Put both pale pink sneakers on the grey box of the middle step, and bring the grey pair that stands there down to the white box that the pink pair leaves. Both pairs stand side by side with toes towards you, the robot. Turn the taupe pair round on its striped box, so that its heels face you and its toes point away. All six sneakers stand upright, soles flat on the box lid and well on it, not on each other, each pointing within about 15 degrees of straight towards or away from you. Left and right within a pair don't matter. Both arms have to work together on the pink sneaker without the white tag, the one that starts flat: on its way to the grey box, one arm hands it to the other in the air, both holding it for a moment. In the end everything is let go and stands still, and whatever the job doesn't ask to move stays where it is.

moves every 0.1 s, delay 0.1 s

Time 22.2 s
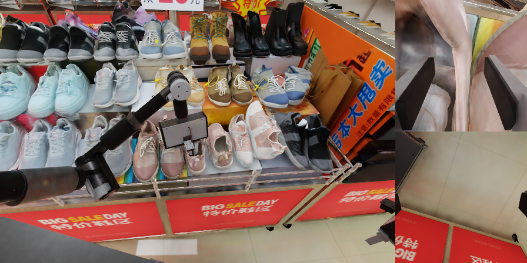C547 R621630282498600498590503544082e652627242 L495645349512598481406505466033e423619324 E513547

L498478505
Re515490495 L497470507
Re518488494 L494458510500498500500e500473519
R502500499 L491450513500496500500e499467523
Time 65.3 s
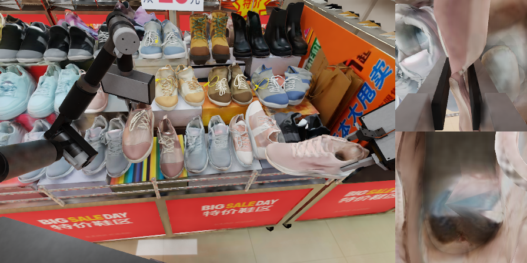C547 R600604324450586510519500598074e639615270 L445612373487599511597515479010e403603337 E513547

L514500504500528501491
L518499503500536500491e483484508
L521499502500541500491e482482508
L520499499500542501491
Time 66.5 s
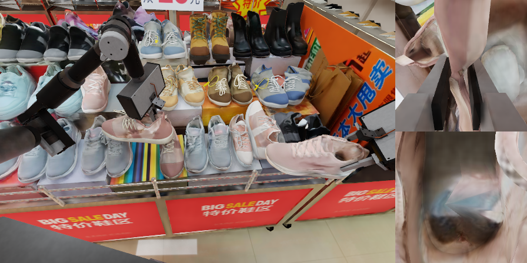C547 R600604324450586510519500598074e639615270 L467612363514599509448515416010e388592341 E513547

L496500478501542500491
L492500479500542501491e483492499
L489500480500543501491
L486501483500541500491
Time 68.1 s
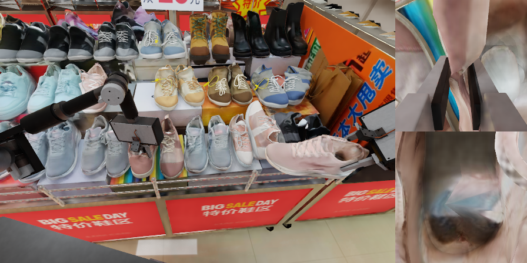C547 R600604324450586510519500598074e639615270 L458645350512599490403514522011e370603330 E513547

L499505499
L500502499
hold
hold
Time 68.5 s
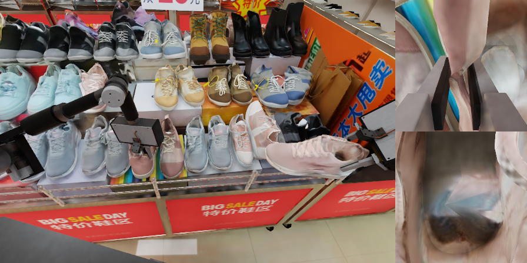C547 R600604324450586510519500598074e639615270 L458646350513599490404515522010e370604330 E513547

hold
L499500500500499500519
L499500500500499500519
L500500499500500500505
hold
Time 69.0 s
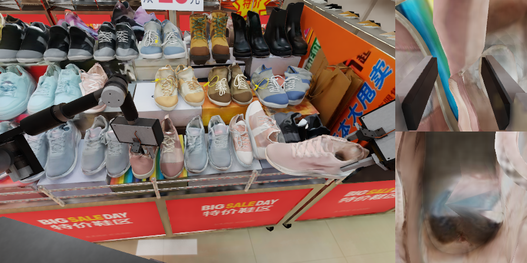C547 R600604324450586510519500598074e639615270 L458646350513599491404515522029e370604330 E513547

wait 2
L499494501
L498489501
L497476503
L495465504
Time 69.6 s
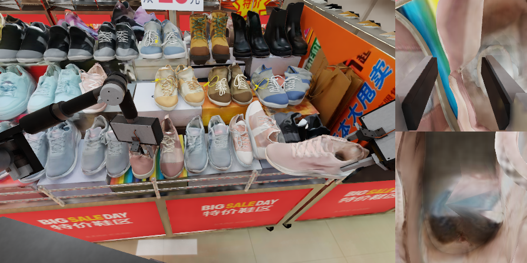C547 R600604324450586510519500598074e639615270 L457643350512599490403514522029e370602331 E513547

L496458507500495500500
L496456508500491500500
L498465509501480501540
L501474511500469503540
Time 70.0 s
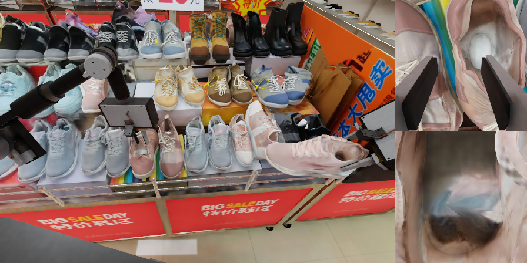C547 R600604324450586510519500598074e639615270 L455624353513599492401514503056e372594336 E513547

L504484511498460504526
L506491512498453504513e509492507
L506494511498452503500e509493506
L505494512497451503500
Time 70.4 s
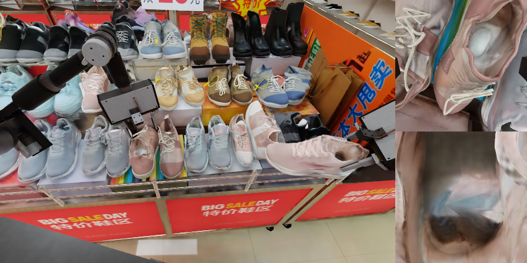C547 R600604324450586510519500598074e639615270 L456619357512599497417508445082e375591338 E513547

L505494511496451502500
L506494511495450501500
L507494511495451500500
L506494512495451500500
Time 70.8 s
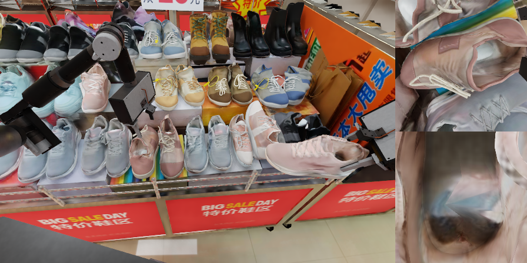C547 R600604324450586510519500598074e639615270 L459617362510600499480500402082e381591340 E513547

L506494511495450498500
L506494511496451497500
L506494511497451497500
L506494512497451496500
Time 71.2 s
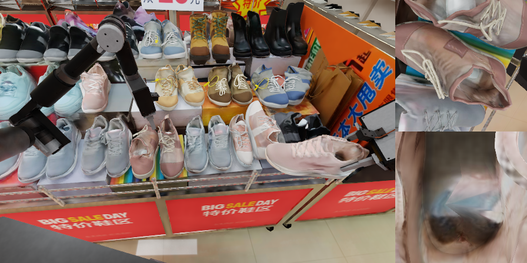C547 R600604324450586510519500598074e639615270 L461614367513599501555494417082e386593340 E513547

L506495511498451495500
L506495511499450495500
L507499511499456495500
L507503510500460496500
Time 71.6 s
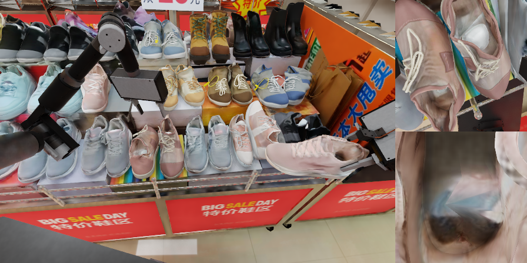C547 R600604324450586510519500598074e639615270 L464612374516598512598486488082e392598339 E513547

L506508507500471497500
L506512506500482498500
L503512504500491499500e499506497
L502511501e495503498
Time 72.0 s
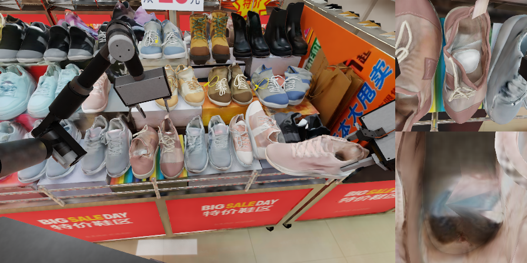C547 R600604324450586510519500598074e639615270 L466616377515597518596481520082e395602337 E513547

L500506501
hold
hold
hold
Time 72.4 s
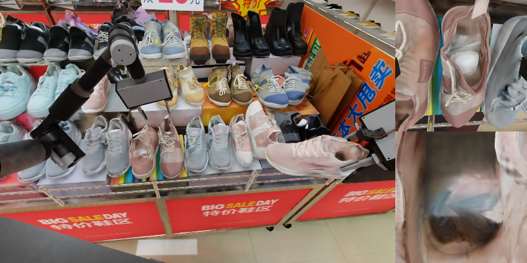C547 R600604324450586510519500598074e639615270 L466617377515597517596481520082e394603336 E513547

L501504500
L503507500
L505516500500502500500
L507523500
L506529500500502501500
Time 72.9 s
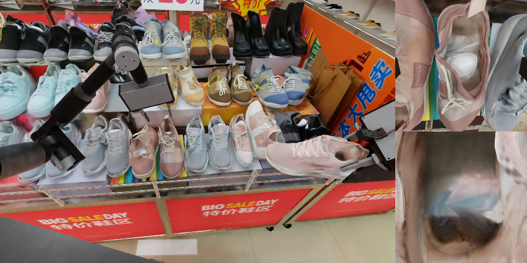C547 R600604324450586510519500598074e639615270 L468623377516597517596481518082e394606335 E513547

L506532500
L505532500
L505531500
L504528500
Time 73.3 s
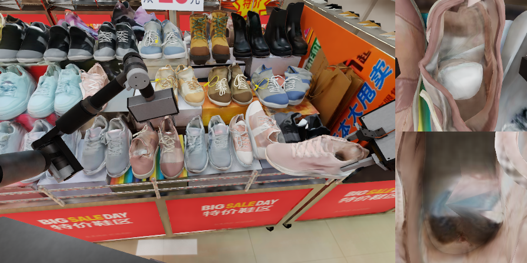C547 R600604324450586510519500598074e639615270 L471637378516597518597481517082e393611331 E513547

L504524501
L502517501
L501511501
L501506501
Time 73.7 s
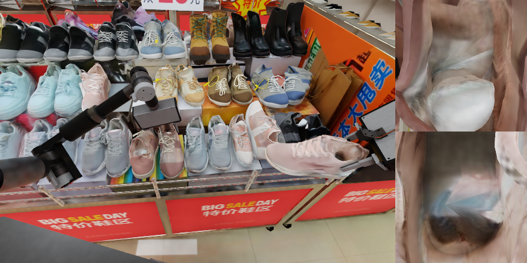C547 R600604324450586510519500598074e639615270 L472644378515597517597482517082e393614329 E513547

L500502500
L500501500500500500460
L500500500500500500460
L500500500500500500460
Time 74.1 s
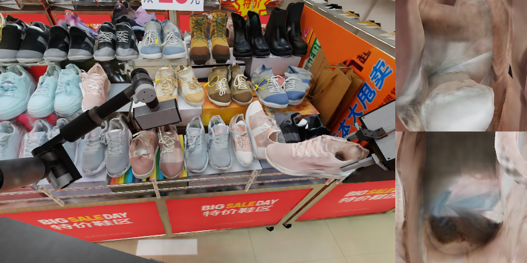C547 R600604324450586510519500598074e639615270 L472645379516597517597482517067e393615329 E513547

L500500500500500500460
L500500500500500500460
L500496500
L500491499
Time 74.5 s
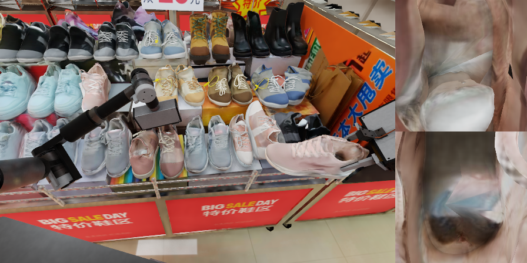C547 R600604324450586510519500598074e639615270 L472645378515597517597482517067e393614329 E513547

L500480499
L501471500
L501457500
L501447499
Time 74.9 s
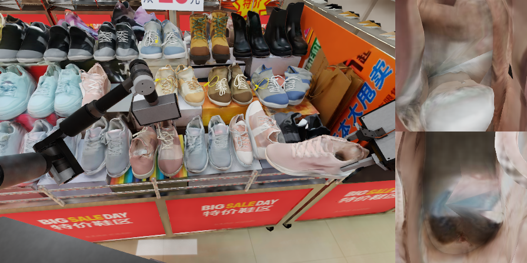C547 R600604324450586510519500598074e639615270 L471634377513598516597484517067e395609333 E513547

L501447499
L502450499
L502465500
L501478500
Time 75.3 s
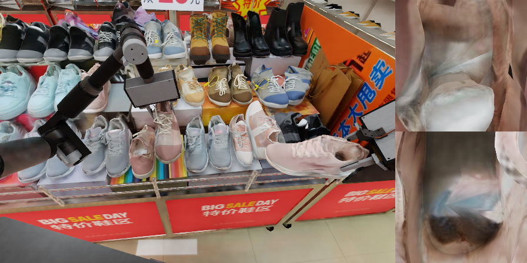C547 R600604324450586510519500598074e639615270 L472615377514598517597483517067e400601338 E513547

L500489500
L501497501
hold
hold
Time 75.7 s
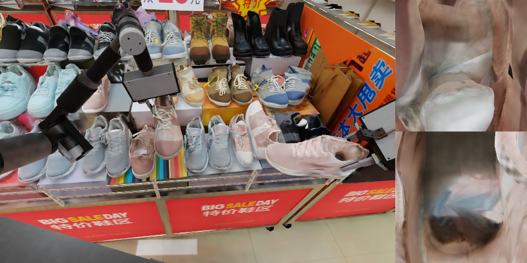C547 R600604324450586510519500598074e639615270 L472611377514598517597483517067e401598340 E513547

hold
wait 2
L502500500500505500490
L505500501500509500490
L510500501500519500490
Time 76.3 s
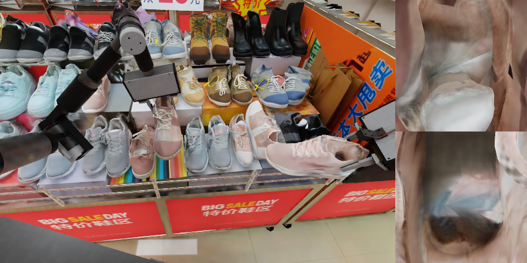C547 R600604324450586510519500598074e639615270 L473611377516597516598483510067e401597340 E513547

L514499500500529500490
L518499498499535500490
L521499496500541500490
L520499493500542500490
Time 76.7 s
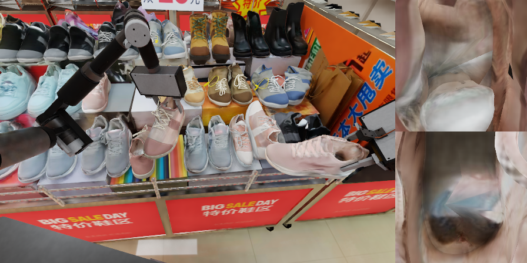C547 R600604324450586510519500598074e639615270 L480611376521598506592483464067e402593342 E513547

L519499490500542500490
L518499485500543499490
L516499483500542500490
L512499481500542500490e523493501
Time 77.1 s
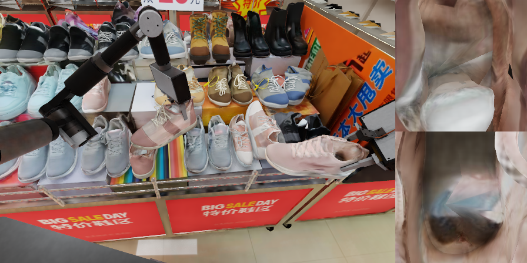C547 R600604324450586510519500598074e639615270 L489610370520597490542482411067e408586344 E513547

L509499478500543500490e524496500
L507500475499543500490
L503499476499542500490
L498499477500542500490
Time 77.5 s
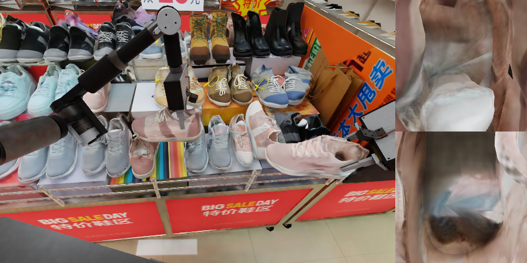C547 R600604324450586510519500598074e639615270 L491610360509597478477481405067e415584344 E513547

L494499477500543500490e515501498
L488499478500545501490e514505497
L487499477500547500490
L484502482500543500490
